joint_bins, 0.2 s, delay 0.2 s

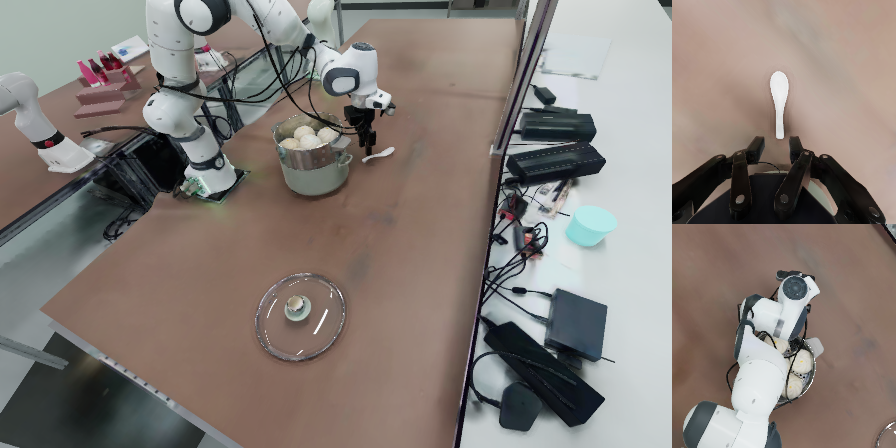R joints 14 26 16 -116 -9 140 -9, 517 298 64, -2 1 -100, 71 -70 -2, 39. Camera 878 -607 745, -34 56 -75, 91 40 -12

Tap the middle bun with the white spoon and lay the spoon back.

129 128 127 128 128 128 128 162
